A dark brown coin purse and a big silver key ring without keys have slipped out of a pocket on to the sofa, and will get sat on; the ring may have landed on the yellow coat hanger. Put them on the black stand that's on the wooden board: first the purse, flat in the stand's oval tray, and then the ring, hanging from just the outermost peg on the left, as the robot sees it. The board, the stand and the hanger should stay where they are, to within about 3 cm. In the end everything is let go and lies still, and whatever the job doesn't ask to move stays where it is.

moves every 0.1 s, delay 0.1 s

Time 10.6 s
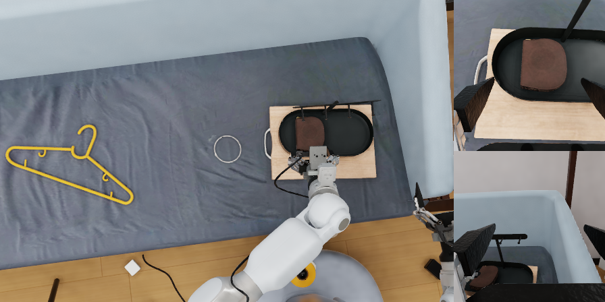C581 R626776277484503599599505516098e648750117 L555836307496576565600499508097e492770197

L431509499488487497500
L428512498487487497490e473488501
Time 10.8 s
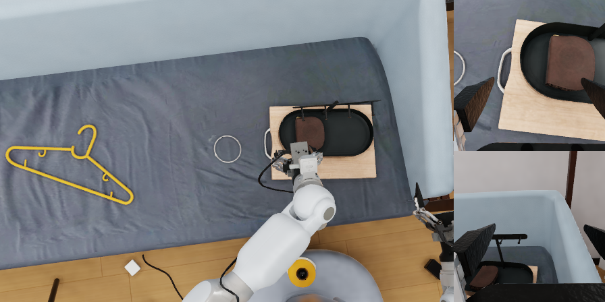C581 R626776277484503599599505516098e648750117 L542838306493582557599497517097e488769196

L427512499487487498490e472485505
L424510502488488499462
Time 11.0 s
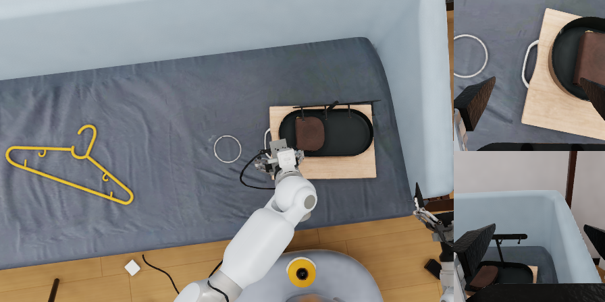C581 R626776277484503599599505516098e648750117 L529841305490588547597497526089e483767196

L425511501488488498467
L426512500487487498460
